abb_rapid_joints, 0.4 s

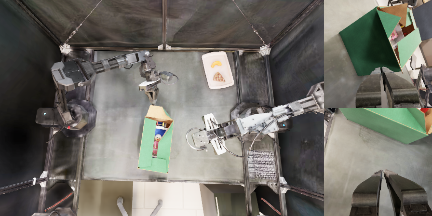R joints 19 -23 28 -1 59 2, -101 -154 222, -13 41 -90, 95 31 1, 0. L joints 34 26 0 -56 93 62, 60 46 148, -86 -19 -47, -51 41 76, 0. Camera -144 -1 987, 21 1 -98, 2 -100 -1
T_ROB_R: MoveAbsJ [19.4,-23.5,28.1,-1.2,58.8,2.1], vmax, fine, tool0;
T_ROB_R: g_MoveTo 0.0;
T_ROB_L: MoveAbsJ [33.5,26.4,-0.2,-55.6,92.8,61.8], vmax, fine, tool0;
T_ROB_L: g_MoveTo 0.0;

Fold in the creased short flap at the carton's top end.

T_ROB_R: MoveAbsJ [11.8,-18.3,28.0,-1.4,44.5,0.7], vmax, fine, tool0;
T_ROB_L: MoveAbsJ [28.8,18.7,3.2,-53.0,87.2,57.2], vmax, fine, tool0;
